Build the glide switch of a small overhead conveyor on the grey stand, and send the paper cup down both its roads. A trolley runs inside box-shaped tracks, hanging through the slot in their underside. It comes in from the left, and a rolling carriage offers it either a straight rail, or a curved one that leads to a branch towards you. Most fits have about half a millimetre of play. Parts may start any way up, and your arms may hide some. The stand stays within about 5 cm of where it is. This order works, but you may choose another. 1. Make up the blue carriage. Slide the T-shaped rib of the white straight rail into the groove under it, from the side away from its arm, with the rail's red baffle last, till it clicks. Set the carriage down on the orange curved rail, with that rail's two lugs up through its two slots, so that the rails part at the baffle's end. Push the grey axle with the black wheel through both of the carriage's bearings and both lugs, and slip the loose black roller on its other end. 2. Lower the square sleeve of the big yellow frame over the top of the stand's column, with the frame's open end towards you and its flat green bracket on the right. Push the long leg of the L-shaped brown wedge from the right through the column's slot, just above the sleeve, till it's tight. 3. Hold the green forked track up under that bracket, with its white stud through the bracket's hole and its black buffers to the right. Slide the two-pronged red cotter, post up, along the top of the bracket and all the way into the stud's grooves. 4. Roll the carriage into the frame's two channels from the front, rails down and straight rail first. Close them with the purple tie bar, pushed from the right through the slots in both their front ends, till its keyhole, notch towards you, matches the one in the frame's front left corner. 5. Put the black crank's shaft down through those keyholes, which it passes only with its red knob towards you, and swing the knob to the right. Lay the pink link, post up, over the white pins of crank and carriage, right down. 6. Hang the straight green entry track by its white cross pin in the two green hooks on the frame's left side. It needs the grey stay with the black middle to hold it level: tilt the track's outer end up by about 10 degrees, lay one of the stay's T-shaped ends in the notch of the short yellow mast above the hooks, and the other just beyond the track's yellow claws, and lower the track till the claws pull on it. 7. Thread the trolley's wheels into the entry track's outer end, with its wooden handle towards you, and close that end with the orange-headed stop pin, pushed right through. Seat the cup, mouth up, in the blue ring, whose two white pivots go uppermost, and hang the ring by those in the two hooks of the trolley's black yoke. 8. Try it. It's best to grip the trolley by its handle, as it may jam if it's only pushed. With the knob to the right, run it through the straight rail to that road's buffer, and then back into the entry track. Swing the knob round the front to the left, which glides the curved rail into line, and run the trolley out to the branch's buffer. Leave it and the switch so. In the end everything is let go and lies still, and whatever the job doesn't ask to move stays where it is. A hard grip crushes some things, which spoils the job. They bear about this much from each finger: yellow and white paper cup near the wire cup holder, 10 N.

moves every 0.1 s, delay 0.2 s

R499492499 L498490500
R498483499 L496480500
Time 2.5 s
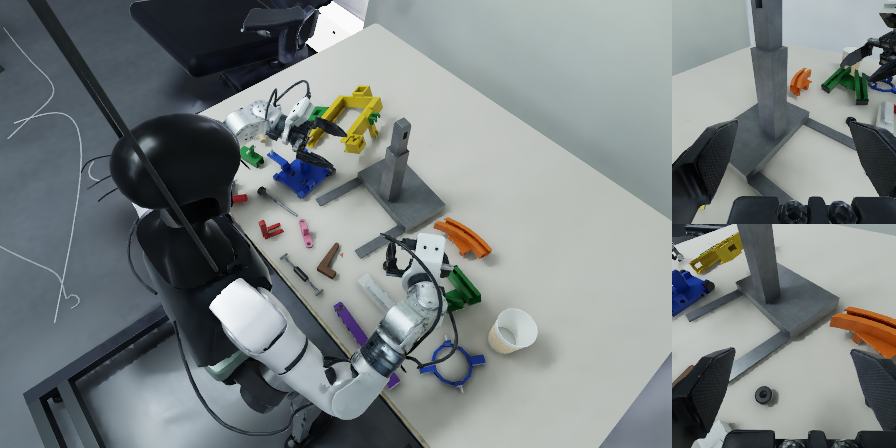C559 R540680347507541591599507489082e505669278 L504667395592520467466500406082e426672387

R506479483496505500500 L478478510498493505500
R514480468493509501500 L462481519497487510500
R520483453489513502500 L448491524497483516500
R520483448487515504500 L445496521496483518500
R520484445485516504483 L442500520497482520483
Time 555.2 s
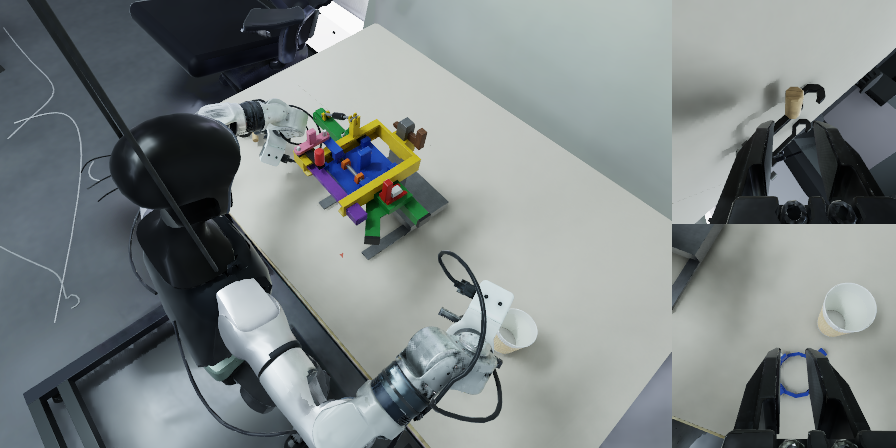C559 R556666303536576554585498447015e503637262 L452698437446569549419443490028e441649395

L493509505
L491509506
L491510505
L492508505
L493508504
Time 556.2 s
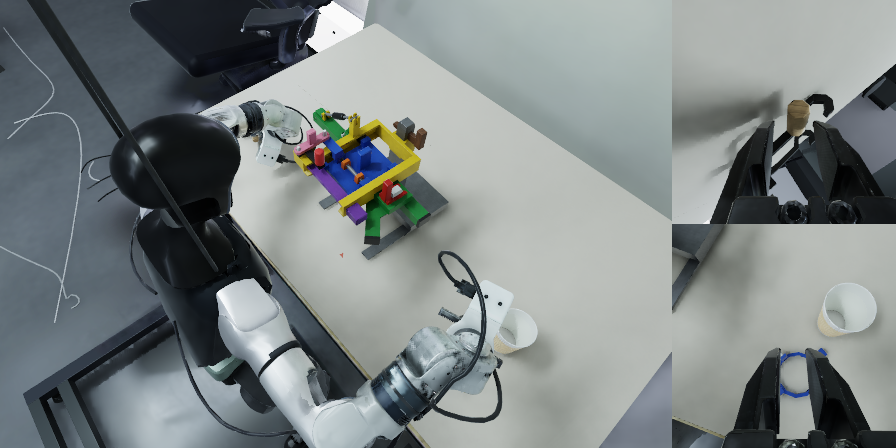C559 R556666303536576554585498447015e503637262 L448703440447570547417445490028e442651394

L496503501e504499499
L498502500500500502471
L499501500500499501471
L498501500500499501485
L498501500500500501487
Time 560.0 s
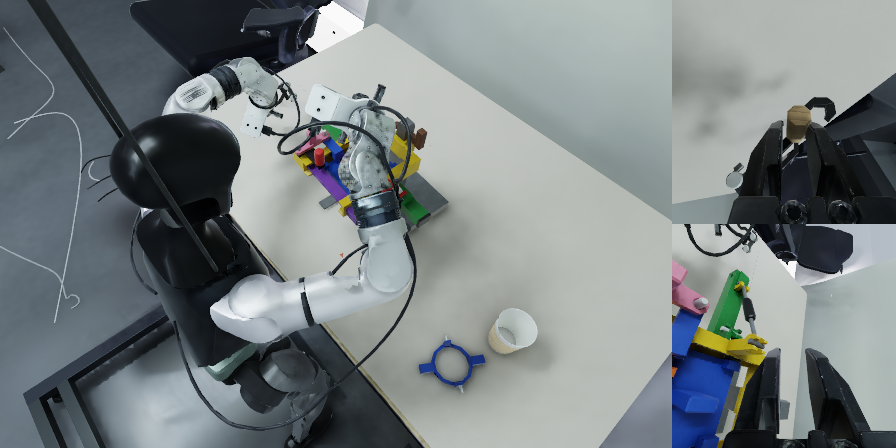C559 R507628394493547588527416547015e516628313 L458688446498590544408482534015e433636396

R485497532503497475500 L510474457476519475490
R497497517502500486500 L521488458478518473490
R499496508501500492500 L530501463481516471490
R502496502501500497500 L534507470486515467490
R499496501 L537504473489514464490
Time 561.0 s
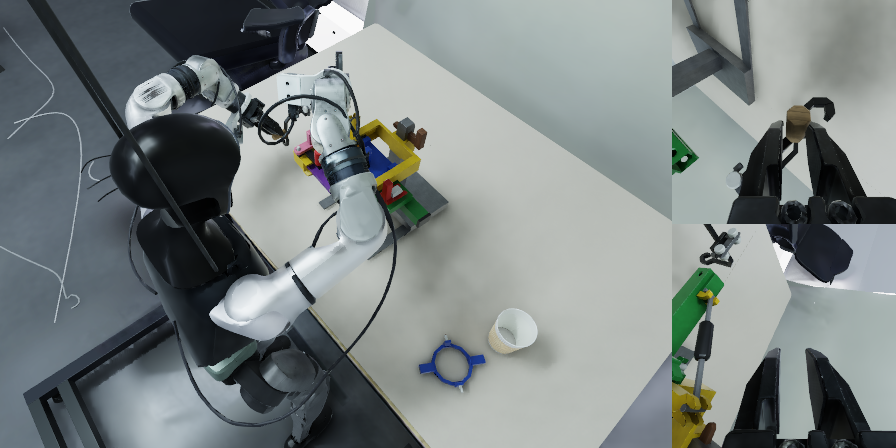C559 R500628407502546589497411546015e509624325 L470684421576564488451568555015e417636394

L510492493501502495490
L506494497501502496490
L505494498501502497490
L505494498500501497490
L505494498
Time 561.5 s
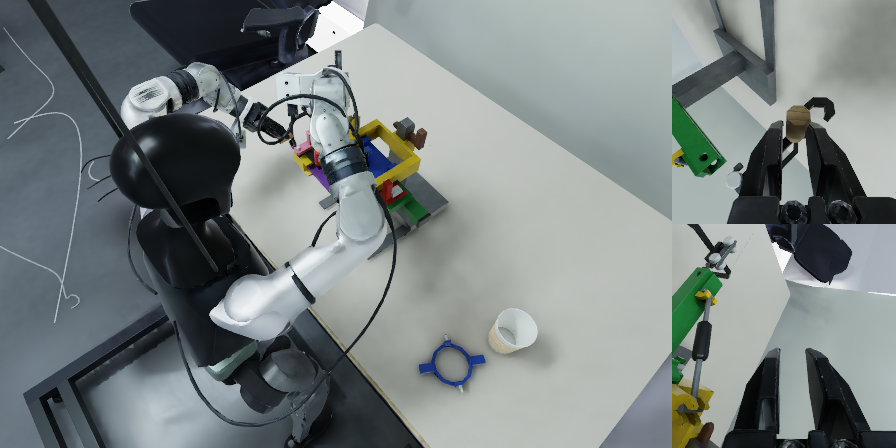C559 R500628407502546589497411546015e509623325 L473682418579560485457571556015e415636394

L504495498
L503497498
L501498499
hold
hold
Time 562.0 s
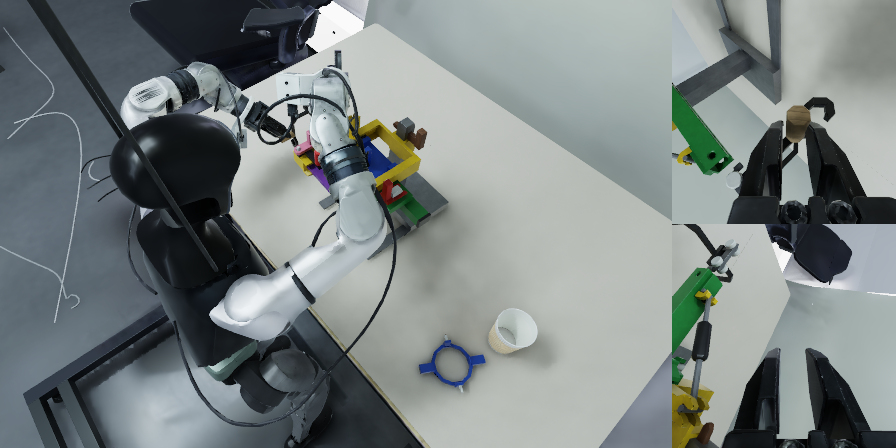C559 R500628407502546589497411546015e509623325 L474681417580558485459571557015e415636394

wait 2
L500500499500501499490
L501500498
L501501497
L501501497
L502500497
L503500497
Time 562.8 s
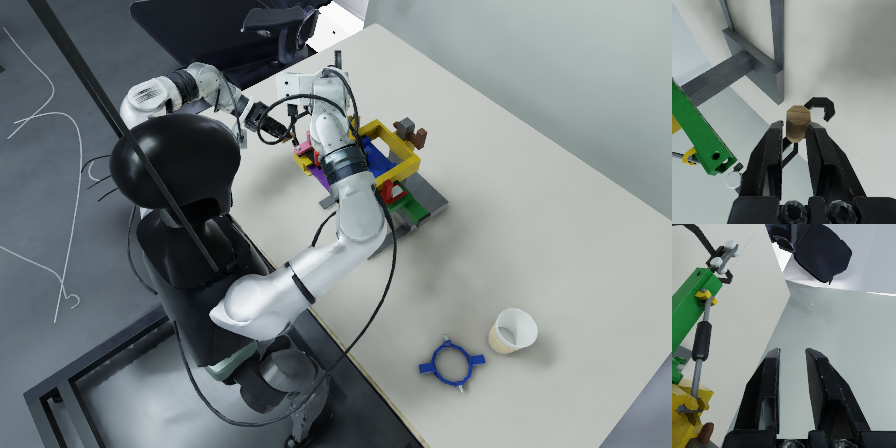C559 R500628407502546589497411546015e509623325 L475681417580557484460572557015e414636394

L503500497
L503500497
L503500497
L503500496
L504500495
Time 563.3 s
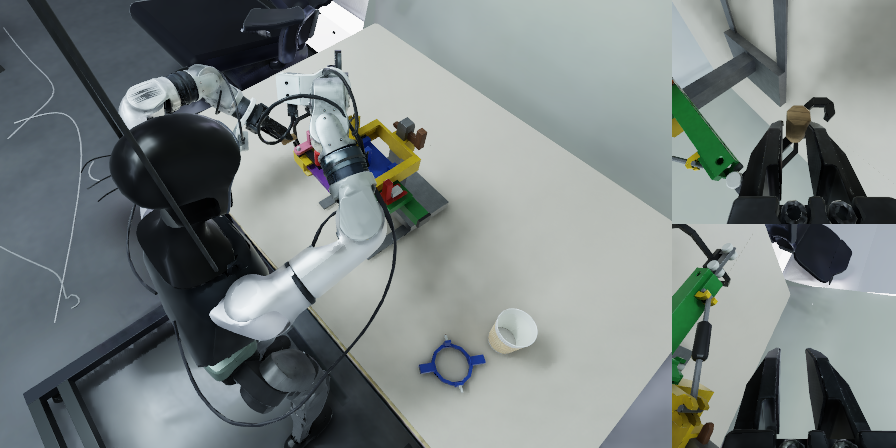C559 R500628407502546589497411546015e509623325 L476681415580557484460572557015e414636393

L505500494
L506500493
L506500493
L506500493
L504500495
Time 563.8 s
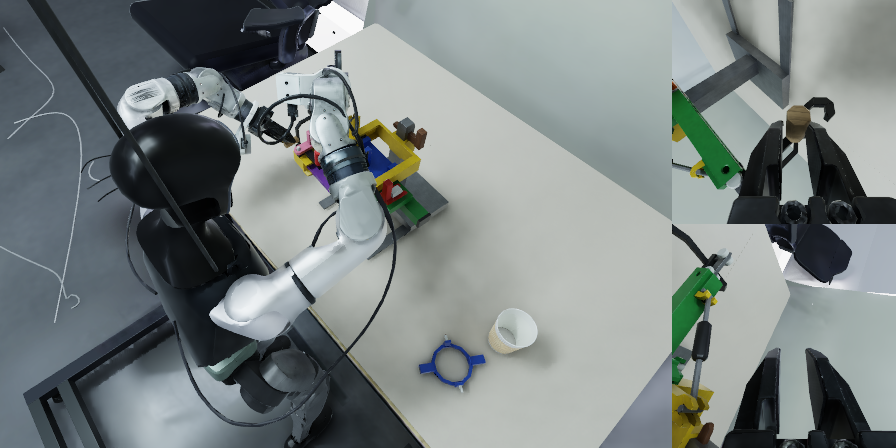C559 R500628407502546589497411546015e509623325 L478681413580557484460572557015e413636393

L504500495
L504500495
L506500493
L506500493
L506500493
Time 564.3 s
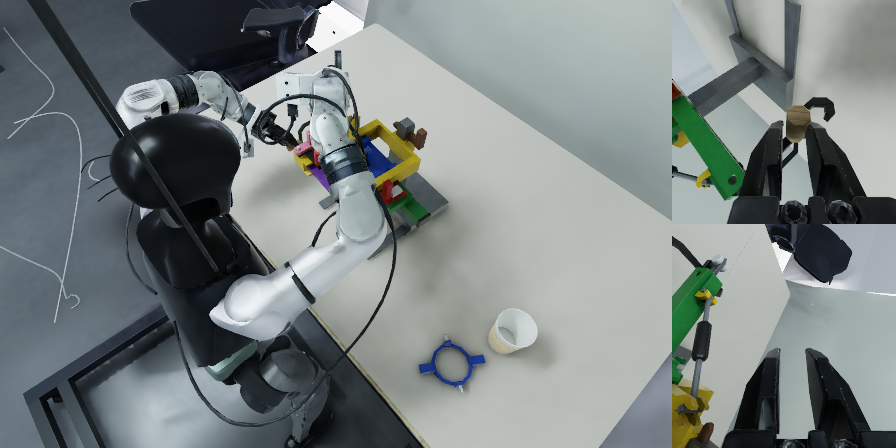C559 R500628407502546589497411546015e509623325 L479681410580557484460572557015e413636393

L504500495
L504500495
L504499494
L505499493
L506499493
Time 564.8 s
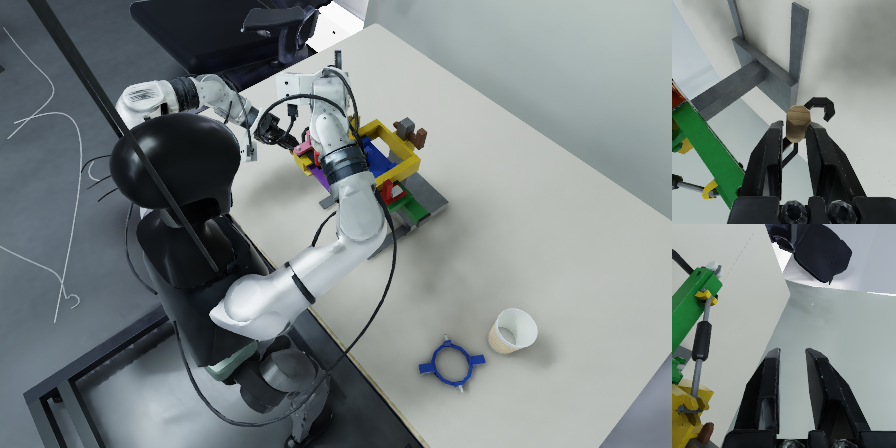C559 R500628407502546589497411546015e509623325 L481681408580558484460572557015e413635393

L506500493
L505500495
L505500494
L505500494
L506499492
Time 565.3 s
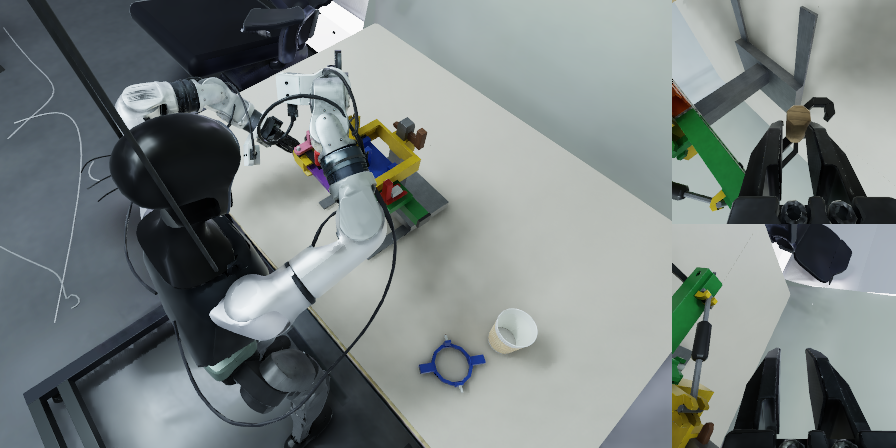C559 R500628407502546589497411546015e509623325 L483681406580558485460571557015e412635393

L506499492
L506499492
L505500494
L505500494
L506500493
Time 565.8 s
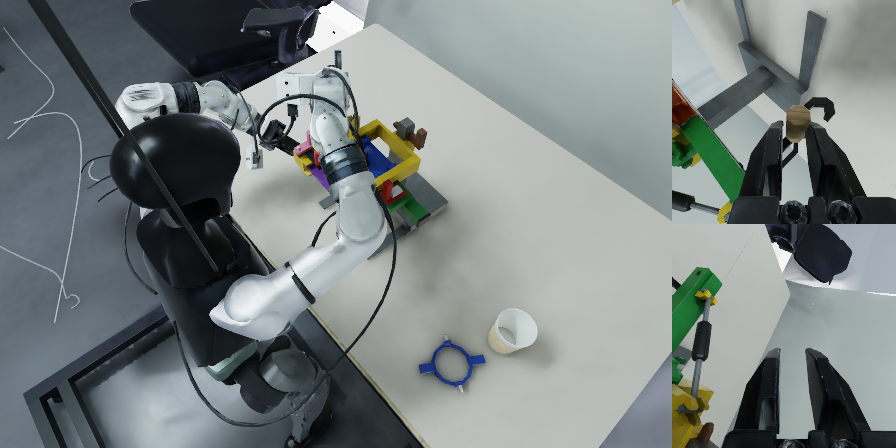C559 R500628407502546589497411546015e509623325 L485681403580558485460571557015e412635393

L507500492
L507500491
L506499492
L505499494
L503500496
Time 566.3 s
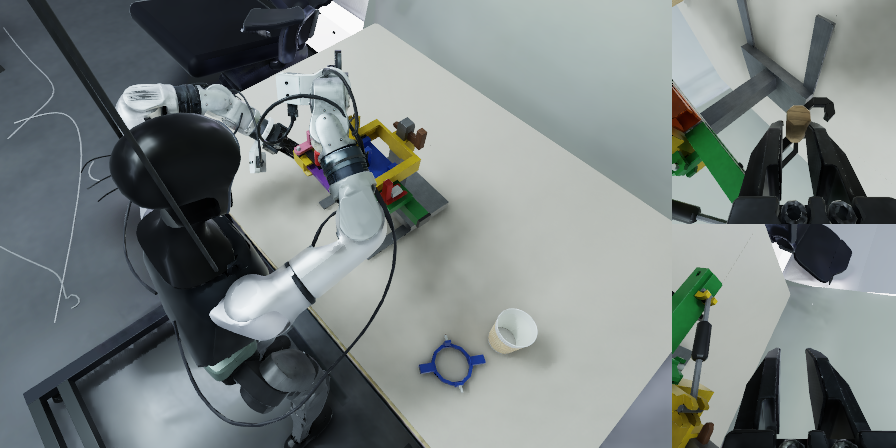C559 R500628407502546589497411546015e509623325 L487681400580558485460571557015e413636393

L502500497
L502500498
L502500498
hold
hold
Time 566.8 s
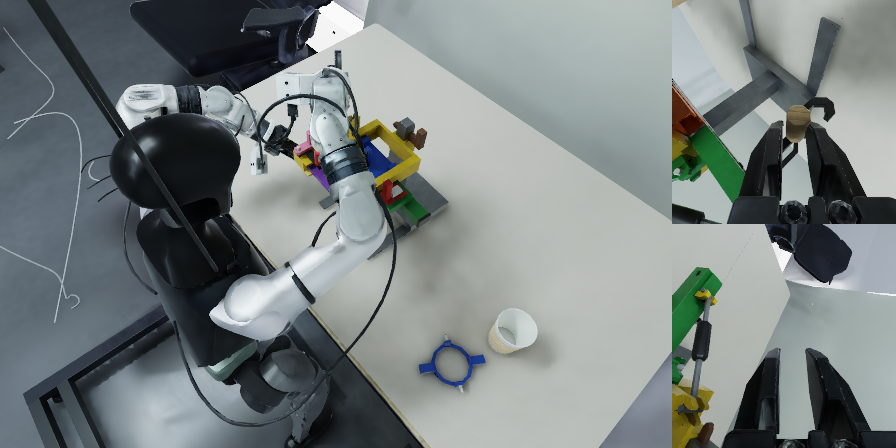C559 R500628407502546589497411546015e509623325 L487681399580557485460572557015e413636393

hold
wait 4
L500500500500501500514
L500500500500500500512
L499500501500500500509
L499500502
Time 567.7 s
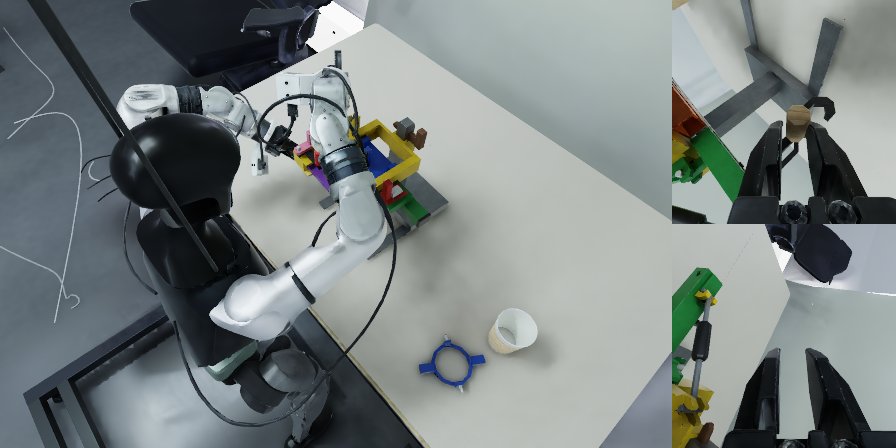C559 R500628407502546589497411546016e509623325 L488681399581557484461572557024e413636393

L499501502
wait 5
L497499502
L495497503
L492494505
L490491507501499500500
L475491514506501500500
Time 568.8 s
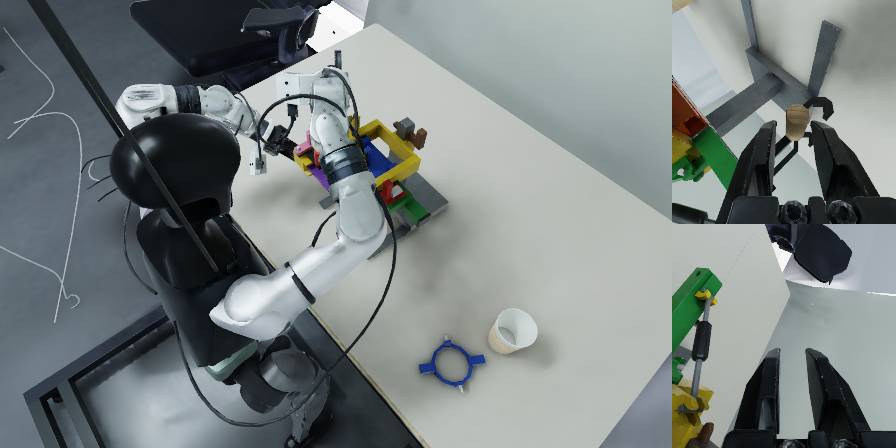C559 R500628407502546589497411546016e509623325 L486680399580557483460572557025e411635392

L463492518510504500500
L450502522516509502500
L446511522519512504500
L442519523521514506500
L442521520521516506500
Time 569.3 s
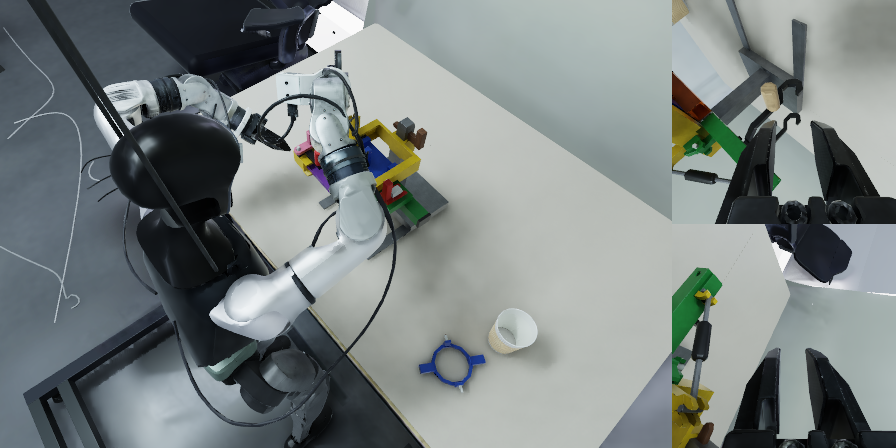C559 R500628407502546589497411546016e509623325 L470678406579560486466562571025e405631387

L442520519521517506500
L443519517521517506500
L446519516520517506500
L445518516520516506500
L442519518521516506500
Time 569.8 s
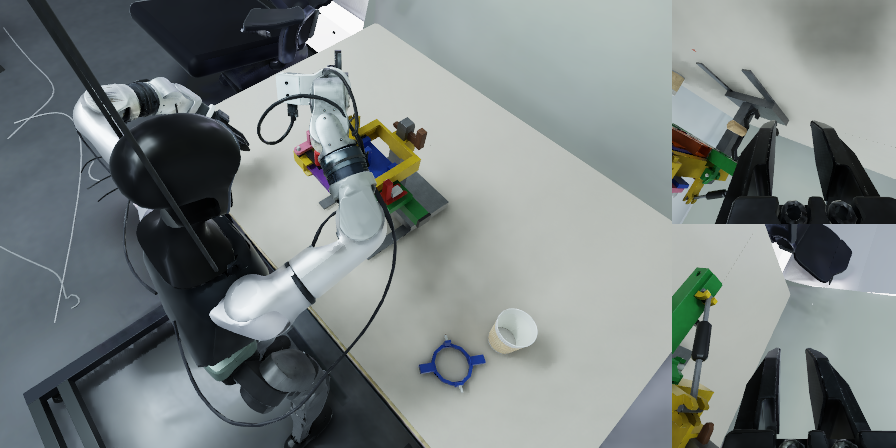C559 R500628407502546589497411546016e509623325 L447685414572568487483536592025e401629384

L438519519522517506500
L437522518522518507500
L436522516522517508500
L458521512517511506500
L476516511513505505500
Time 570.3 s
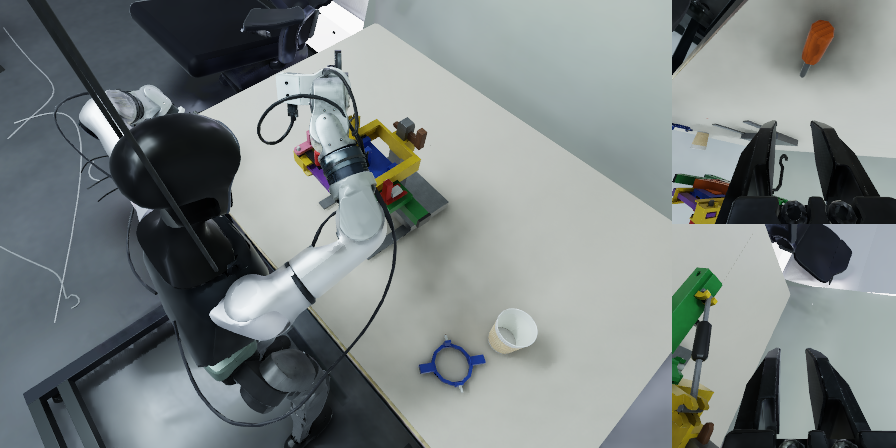C559 R500628407502546589497411546016e509623325 L425695420565575487508510599025e402634386

L490508506507502504500
L489504504503500504500
L489501502502499504500
L489500502502498504500
L490501500501499504500
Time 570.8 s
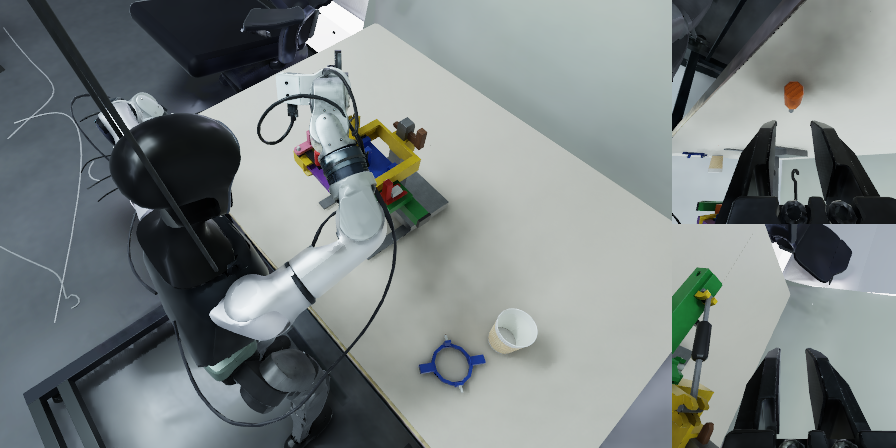C559 R500628407502546589497411546016e509623325 L422699422564576491514499599025e404641389

L490502498499499504500
L494503497
L496501499
L497501500
hold
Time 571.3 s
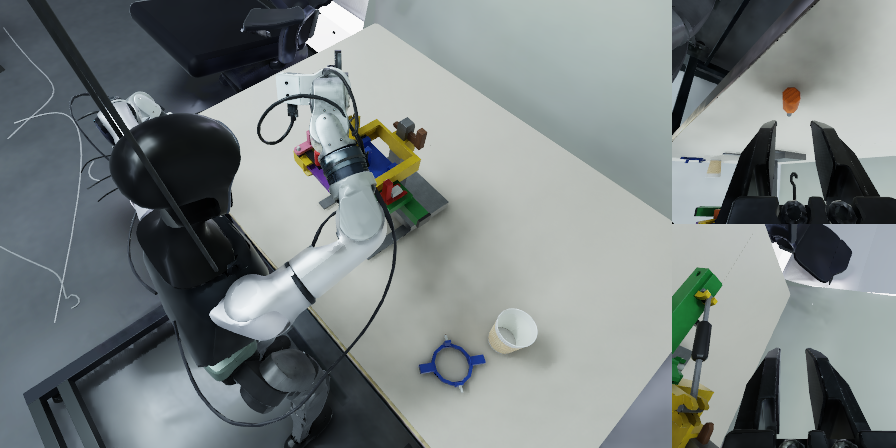C559 R500628407502546589497411546016e509623325 L420699422562578492513499599025e404640389

hold
hold
L504505499
L507509499
L508510497
L508510497
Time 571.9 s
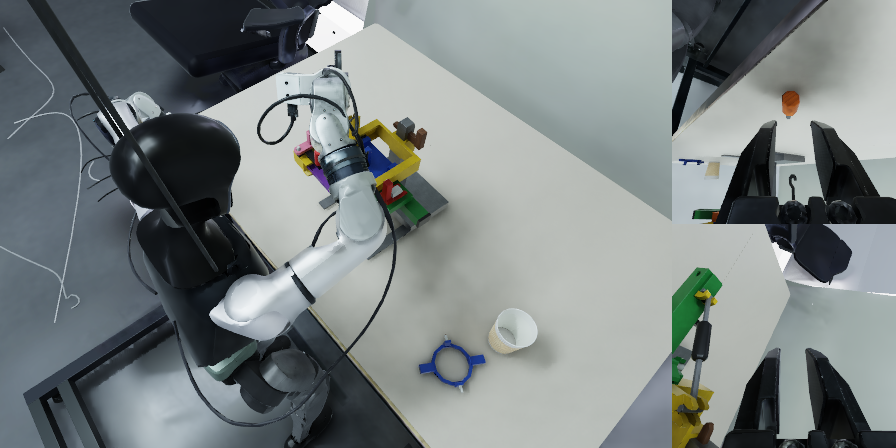C559 R500628407502546589497411546016e509623325 L420700422561579493513499599025e404641389

L507508498
L507508498
L507508498
L507507498
L506506498
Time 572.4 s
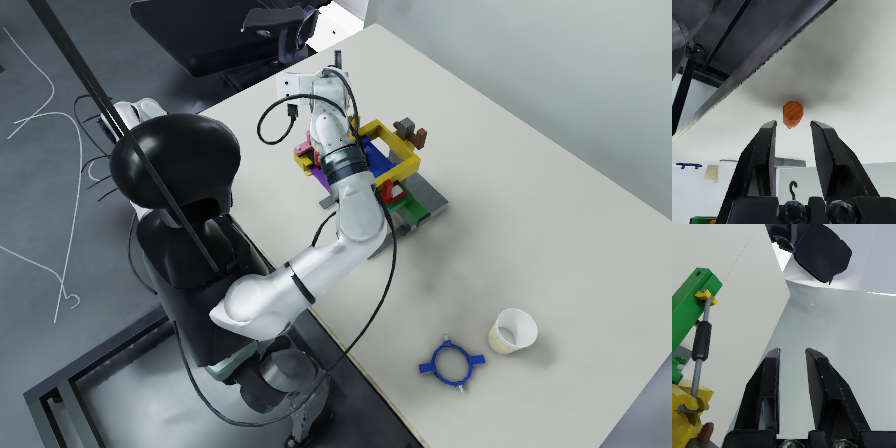C559 R500628407502546589497411546016e509623325 L422704422561579493513499599025e405642390

L506506498
L505504498
L504502498
L502501498499500499475
L501500499499500499475
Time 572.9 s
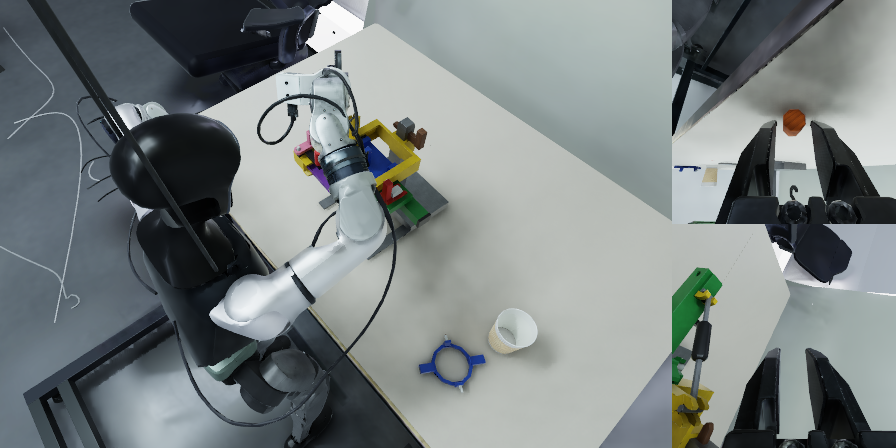C559 R500628407502546589497411546016e509623325 L424706421561579493513499599025e405643390

L502500499499500499487
L502500500500500499487
L501500500500500500487
hold
hold
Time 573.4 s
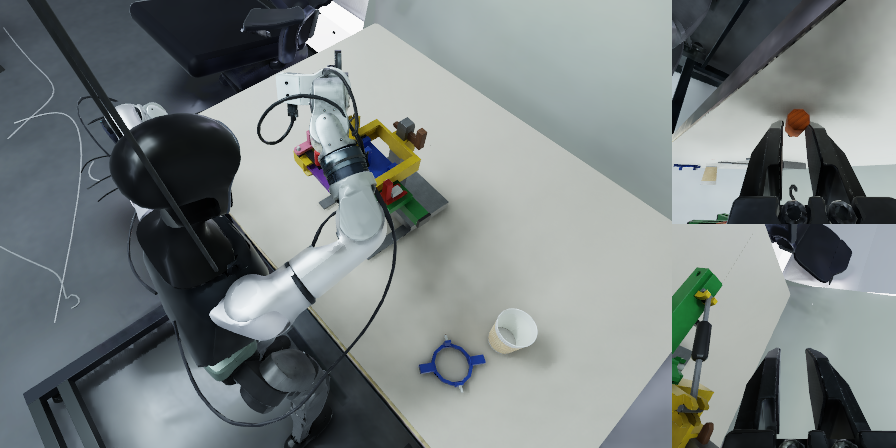C559 R500628407502546589497411546016e509623325 L424706421561579493512499599014e406643390

hold
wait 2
L500499499
hold
L500498500
L500497501
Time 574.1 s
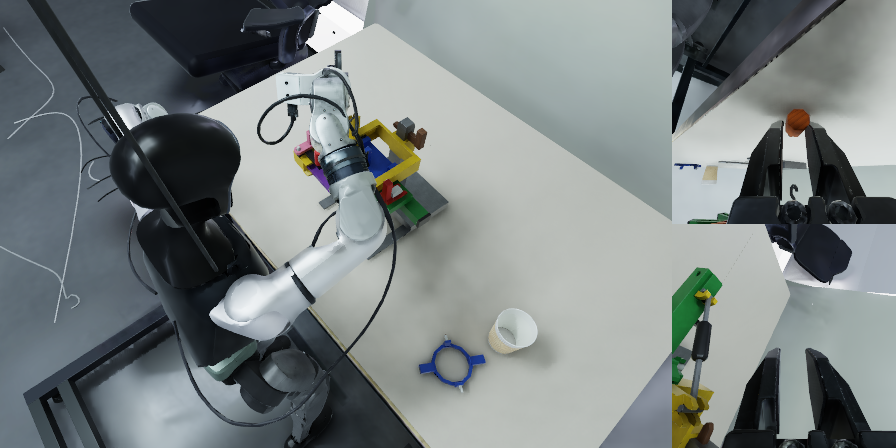C559 R500628407502546589497411546016e509623325 L424706421561579492513500599014e405642390

L499496501
L499493500
L500491500
L510485498491494497490
L519481496482489494490
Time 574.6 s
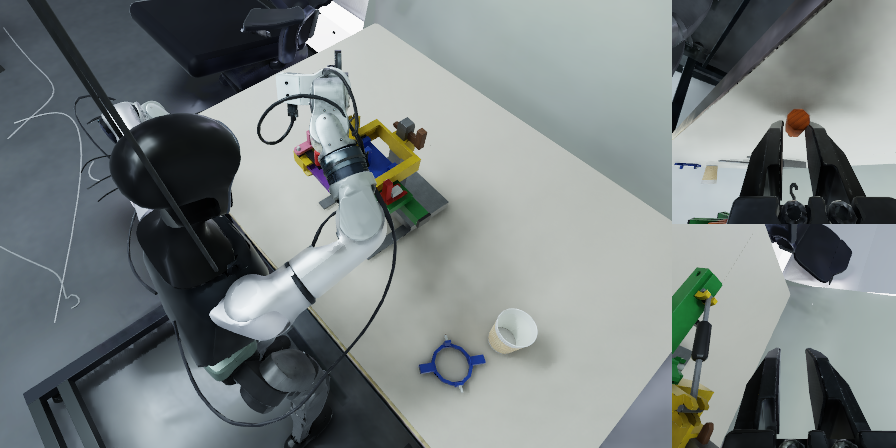C559 R500628407502546589497411546016e509623325 L424704421561579493512499599014e405640390

L529476493475486492490
L534476489471486491490
L538474487469486489490
L541474485467487488490
L544472487467486486490
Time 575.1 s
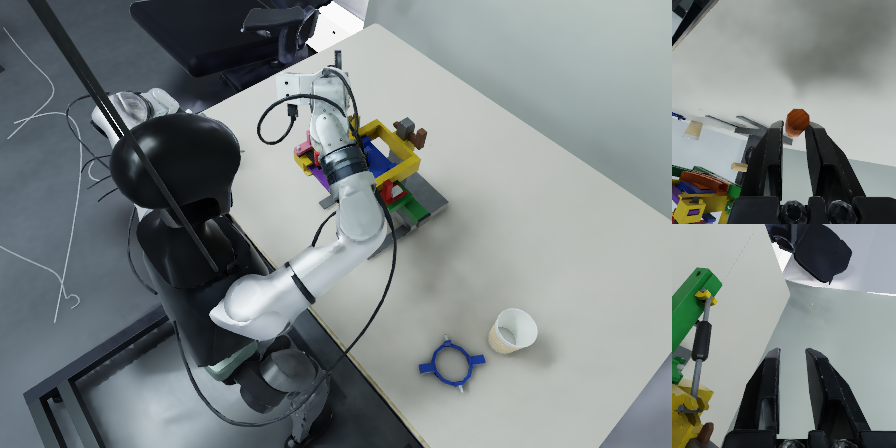C559 R500628407502546589497411546016e509623325 L436694419571567481496531595014e405635389

L546471488467485486490
L547471488467485485490
L547470489467485485490
L546470489467485485490
L546469488466486485490
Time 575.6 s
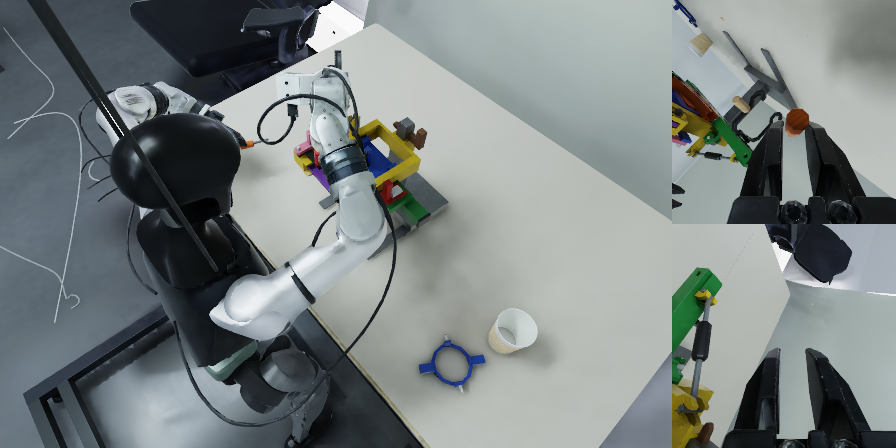C559 R500628407502546589497411546016e509623325 L453683414587542474485573567014e407634390

L542469485468489486490
L539469483469492486490
L533471484475495487490
L531471485478496488490
L528473487480497489490
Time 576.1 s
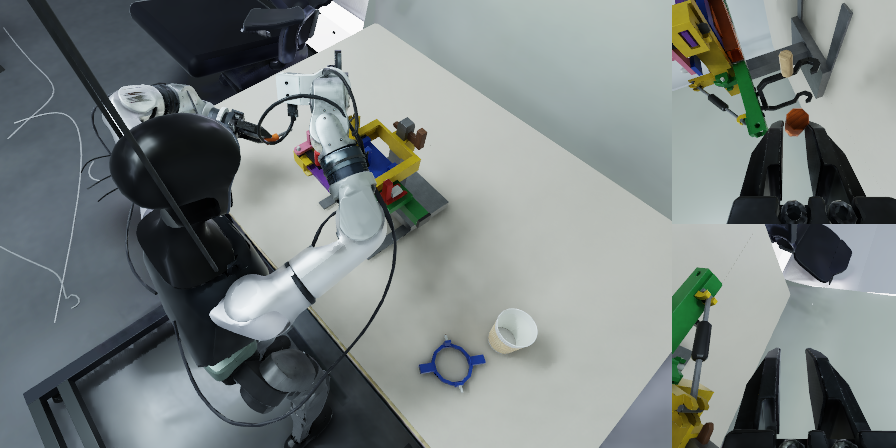C559 R500628407502546589497411546016e509623325 L468673409596516479489596525014e408635391

L526473488480496490490
L522479494485497492490
L521482498490499493490
L515488500496500495490
L509490501499500496490
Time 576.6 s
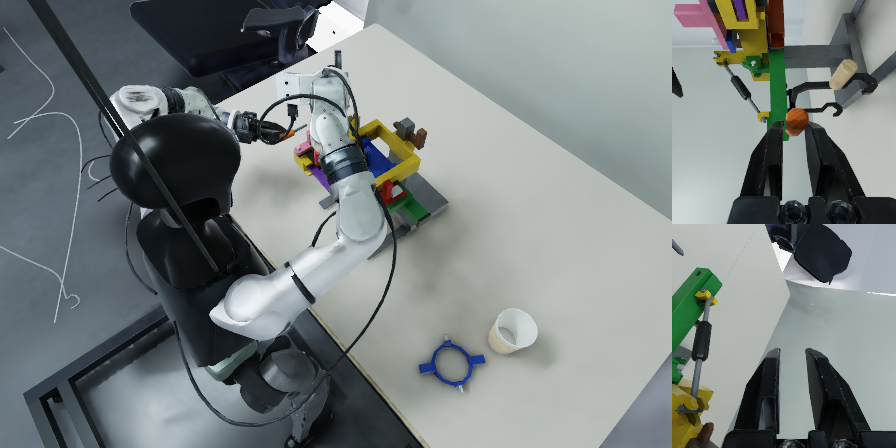C559 R500628407502546589497411546016e509623325 L477667405598503483497600500014e409635391

L505490504501499497490
L504491503501500497490
L504491503501500497490
L504491503502500497490
L504493501501500497490
